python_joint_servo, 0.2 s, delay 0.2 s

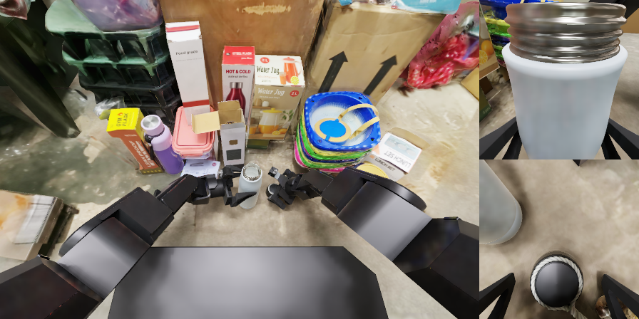R joints -35 3 52 -5 1 31 -9, 540 -124 32, 28 44 -85, 86 -52 1, 94. L joints 25 -7 -39 34 -19 -43 46, 506 -15 168, 23 -96 -18, -97 -24 0, 73. Torso joints 301. Base. Camera 221 22 805, 51 -1 -86, 0 -100 1
right.servo_j([-0.609, 0.059, 0.903, -0.091, 0.013, 0.539, -0.159])
right.gripper.move(0.094)
left.servo_j([0.430, -0.121, -0.678, 0.587, -0.326, -0.743, 0.795])
left.gripper.move(0.073)
torso.move(0.301)
base.move(0.000, 0.000, 0.000)

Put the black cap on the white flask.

right.servo_j([-0.609, 0.059, 0.971, -0.088, -0.051, 0.534, -0.167])
right.gripper.move(0.095)
left.servo_j([0.425, -0.120, -0.675, 0.585, -0.326, -0.731, 0.796])
left.gripper.move(0.031)
